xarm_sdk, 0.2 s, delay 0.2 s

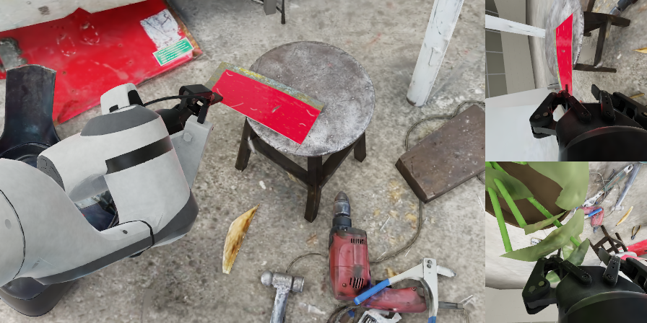R 346 -355 396, 47 3 -88, -1 100 3, 88. L 597 145 265, 73 -41 -55, -52 18 -83, 59. Camera 124 -22 1102, 42 10 -90, 23 -97 0
right.set_servo_cartesian([345.5, -355.3, 396.2, 178.0, 28.0, 179.8])
right.set_gripper_position(850)
left.set_servo_cartesian([597.0, 145.1, 264.6, -123.2, -4.4, -116.1])
left.set_gripper_position(574)

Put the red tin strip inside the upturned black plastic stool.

left.set_servo_cartesian([602.6, 144.0, 270.0, -122.1, -4.5, -115.7])
left.set_gripper_position(581)
